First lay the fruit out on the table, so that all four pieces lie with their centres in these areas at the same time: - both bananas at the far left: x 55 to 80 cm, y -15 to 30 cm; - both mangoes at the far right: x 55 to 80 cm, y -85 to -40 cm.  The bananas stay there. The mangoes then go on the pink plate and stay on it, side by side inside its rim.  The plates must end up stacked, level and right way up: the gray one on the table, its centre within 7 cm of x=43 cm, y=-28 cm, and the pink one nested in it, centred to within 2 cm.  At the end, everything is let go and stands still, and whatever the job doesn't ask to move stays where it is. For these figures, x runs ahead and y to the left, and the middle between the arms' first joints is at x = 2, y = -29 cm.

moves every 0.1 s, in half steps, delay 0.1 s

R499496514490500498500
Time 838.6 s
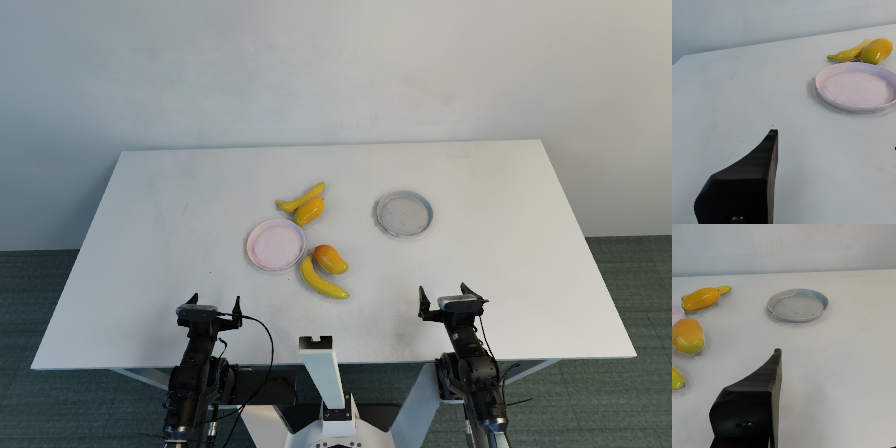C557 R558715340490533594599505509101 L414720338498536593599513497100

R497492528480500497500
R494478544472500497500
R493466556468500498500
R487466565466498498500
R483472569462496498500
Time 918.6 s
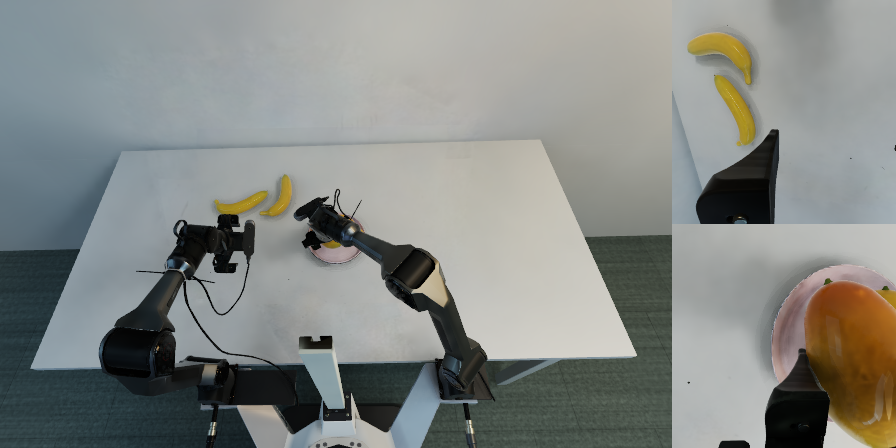C557 R485732388499593536586483548060 L422714373505590544496544411099

R496542494494498492490
R494534496496498494490
R494528496
R492524498496498496490
R492524498
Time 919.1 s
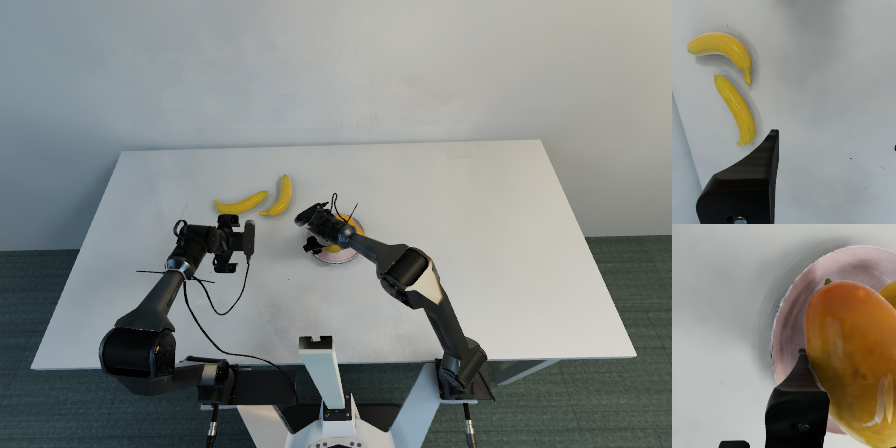C557 R485738388502594533586481548060 L422714373505590544496544411099

R492524496
R494518494
R494512496
R494510496498498498514
R492510494498498498511
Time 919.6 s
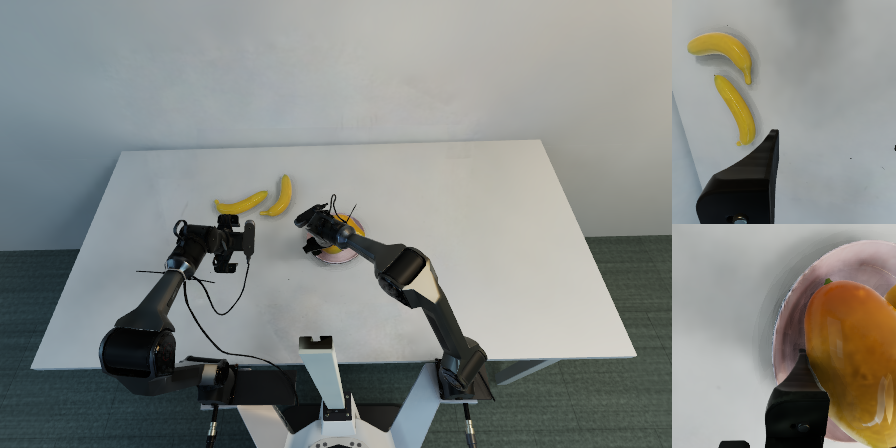C557 R485740388503595532585481548061 L422714373505590544496544411099

R492510494498498498508
R494510496
R496508496
R498506496
R498502496
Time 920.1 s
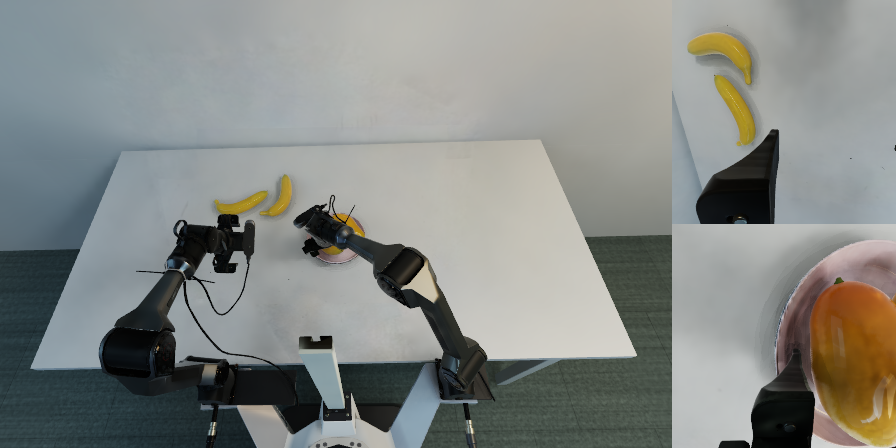C557 R484741388503595532585481549070 L422714373505590544496544411099

hold
hold
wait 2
R498478494502500504500
R496454490506498506500
R493432486508498510500
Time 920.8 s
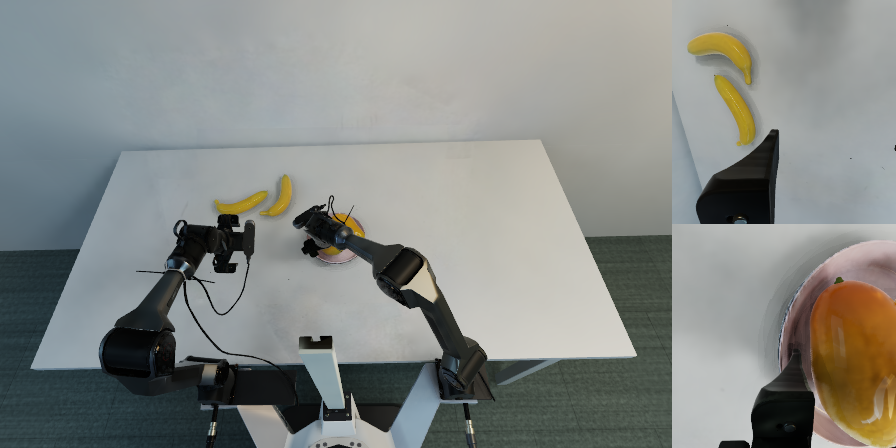C557 R484740388503595532585481549070 L422714373505590544496544411099

R493418482511496511500
R501420472509496514500
R508426462505496512500
R520440451501496512511
R523452443497496512511
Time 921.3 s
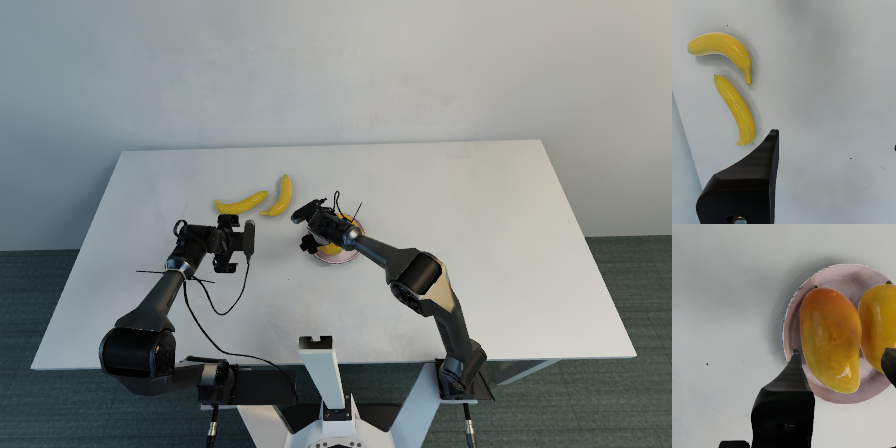C557 R483725383495593537585485550073 L422714373505590544496544411099

R518470459498496508506
R516478463498496508511
R516482463496496508510
R518482463496496508505
R511484471498496508500
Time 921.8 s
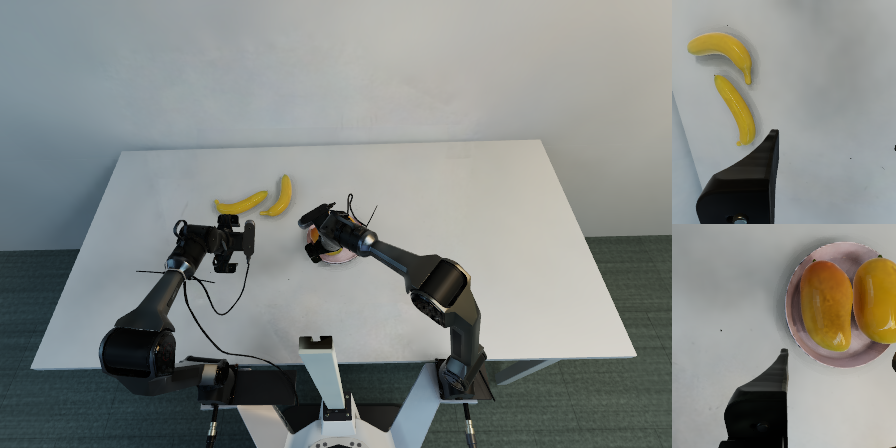C557 R488719373491594533585490552090 L422714373505590544496544411099

R509486478498498508510
R507490482498498506510
R507490482500498506505
R507490484
R507490486500498506500
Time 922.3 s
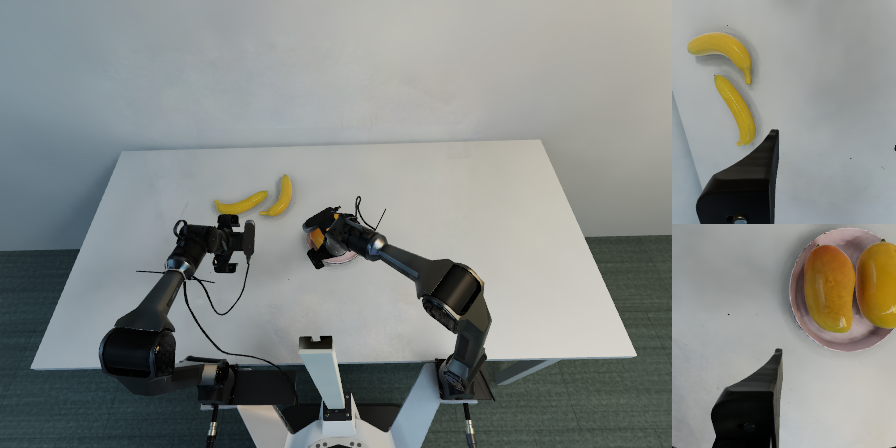C557 R490718369488594531584493553100 L422714373505590544496544411099

R505490486
R505490486
R504492490
R502494494
R500496498
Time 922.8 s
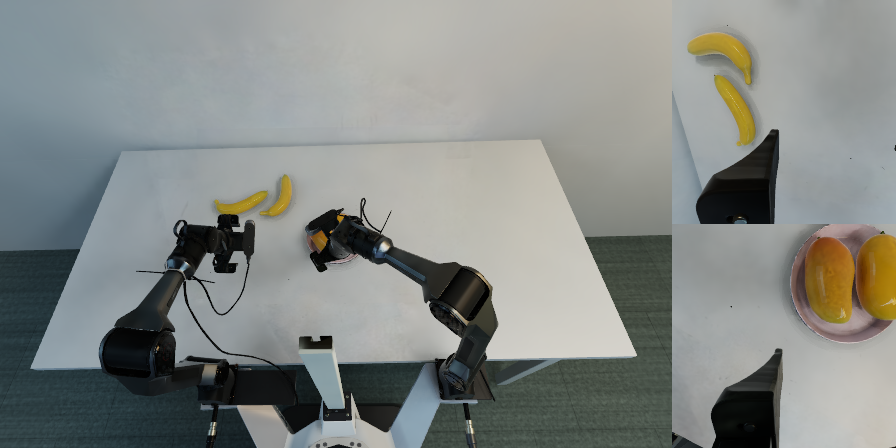C557 R492716366487594530584494554100 L422714373505590544496544411099

hold
R498496500
R498496500
hold
hold
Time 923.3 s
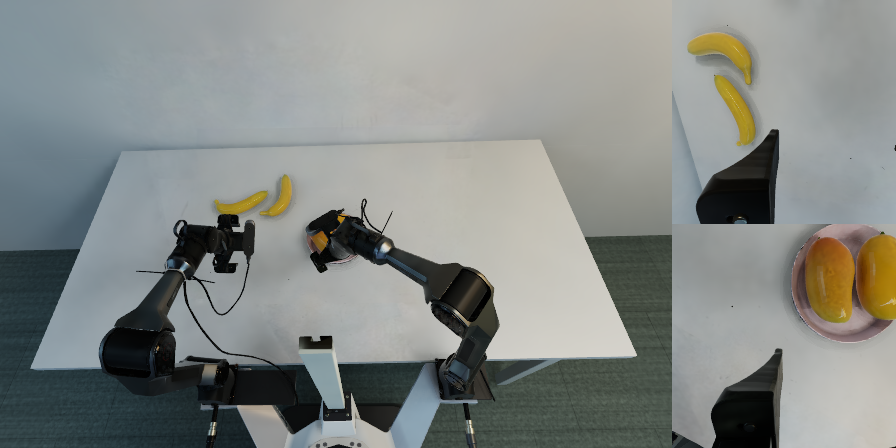C557 R492716366486594531584495554100 L422714373505590544496544411099

hold
hold
hold
hold
hold
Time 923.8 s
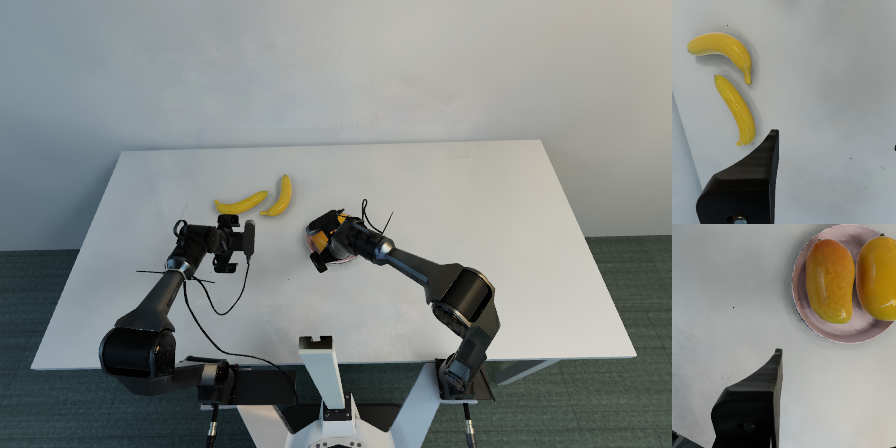C557 R492716366485594531584495554100 L422714373505590544496544411099

hold
hold
hold
hold
hold
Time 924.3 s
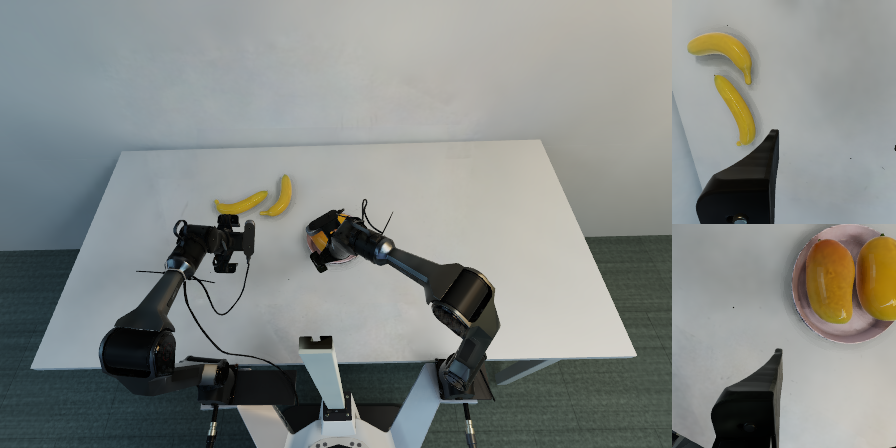C557 R492716366485594531584495554100 L422714373505590544496544411099

hold
hold
hold
hold
hold
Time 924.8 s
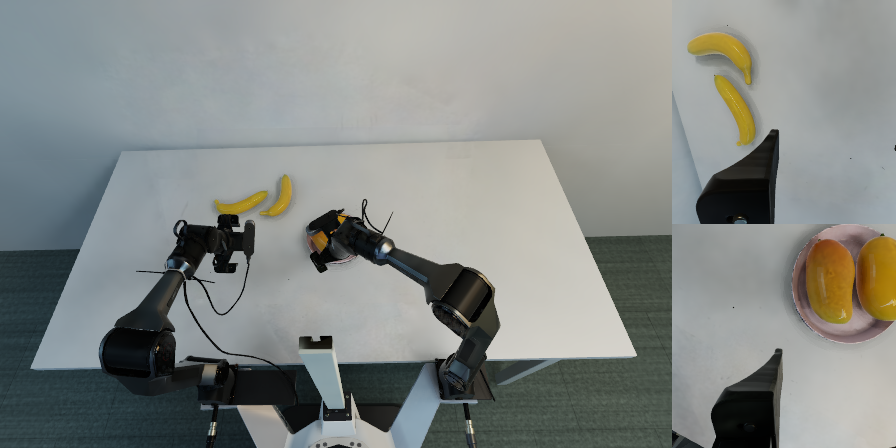C557 R492716366485594531584495554100 L422714373505590544496544411099

done
